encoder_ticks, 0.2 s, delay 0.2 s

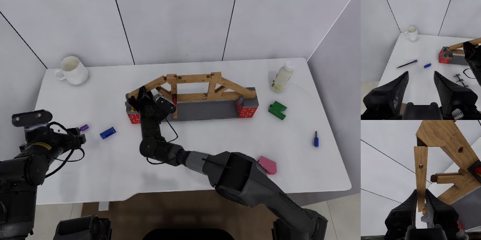R joints 65 141 -105 73 -54 -2, 422 158 184, 97 21 -10, 4 -58 -81, 18. L joints 9 45 -45 1 49 -1, 231 348 269, 66 13 -74, 19 -98 -1, 59. Camera -5 23 834, 44 2 -90, 1 -100 -2
2789,3647,853,2878,1431,2027,18,2155,2564,1540,2055,2609,2040,59

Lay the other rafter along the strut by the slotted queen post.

2787,3647,861,2876,1436,2031,0,2155,2564,1540,2055,2609,2040,60
